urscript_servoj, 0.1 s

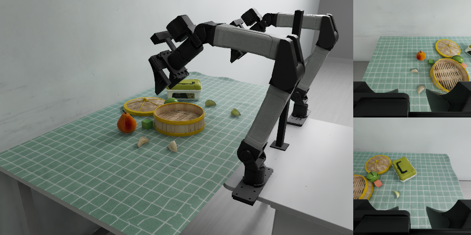R joints -1 72 72 -43 1 -1, 332 -311 225, 73 -2 -68, -1 -100 2, 74. L joints 0 73 79 -48 -1 1, 330 306 251, 74 1 -67, 0 -100 -2, 74. Camera -237 1135 594, 49 -77 -41, -85 -53 0
servoj([-0.0110, 1.2541, 1.2616, -0.7503, 0.0137, -0.0199]) # right
rq_move(0) # right
servoj([-0.0078, 1.2701, 1.3751, -0.8431, -0.0162, 0.0162]) # left
rq_move(1) # left

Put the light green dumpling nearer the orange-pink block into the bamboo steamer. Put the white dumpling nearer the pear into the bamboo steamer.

servoj([-0.0034, 1.2635, 1.2506, -0.7425, 0.0094, -0.0299]) # right
rq_move(43) # right
servoj([-0.0069, 1.2962, 1.3809, -0.8443, -0.0131, 0.0382]) # left
rq_move(40) # left
